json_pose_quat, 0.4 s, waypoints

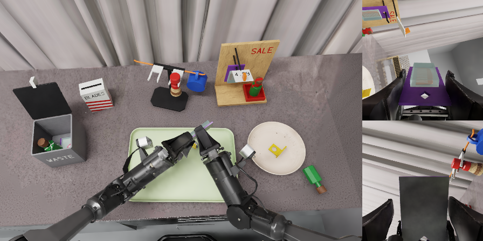R 293 -58 239, 88 41 22, 29 -10 -95, 69. L 277 -26 228, 52 -82 24, -28 10 96, 56. Camera 17 -8 848, 46 0 -89, -3 -100 -2
{"right": {"position": [0.293, -0.058, 0.239], "rotation": [0.610, -0.560, 0.276, -0.488], "gripper": 0.069}, "left": {"position": [0.277, -0.026, 0.228], "rotation": [0.732, 0.608, 0.115, 0.286], "gripper": 0.056}}

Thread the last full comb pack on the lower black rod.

{"right": {"position": [0.246, -0.078, 0.216], "rotation": [0.587, -0.589, 0.257, -0.493], "gripper": 0.070}, "left": {"position": [0.278, -0.024, 0.228], "rotation": [0.734, 0.604, 0.115, 0.288], "gripper": 0.045}}
